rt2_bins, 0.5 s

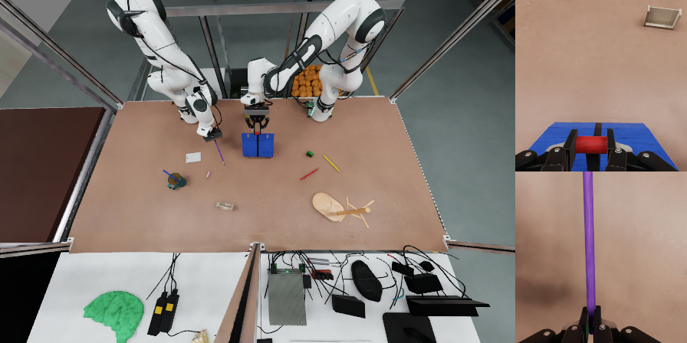R 257 -304 79, -5 -9 -99, 41 -91 6, 8. L 340 19 270, 51 -2 -86, -3 -100 0, 32. Camera 859 38 1039, -33 -2 -94, 0 100 -2

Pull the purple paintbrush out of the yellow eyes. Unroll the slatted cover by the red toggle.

0 113 164 102 142 119 98 254 183 125 116 127 127 129 255
